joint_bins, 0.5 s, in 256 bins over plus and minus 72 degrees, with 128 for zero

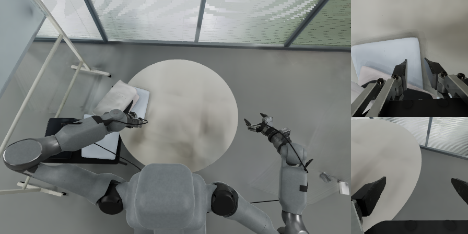R joints -129 31 102 112 60 -34 -37, 415 -463 164, 76 30 -58, 37 -93 0, 100. L joints 103 33 -60 -127 -34 34 36, 410 215 67, 33 -7 -94, -92 21 -34, 27. Camera 64 -20 1186, 31 -1 -95, 2 -100 1

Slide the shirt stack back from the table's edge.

128 128 128 128 128 128 128 255 135 136 130 132 123 126 117 69
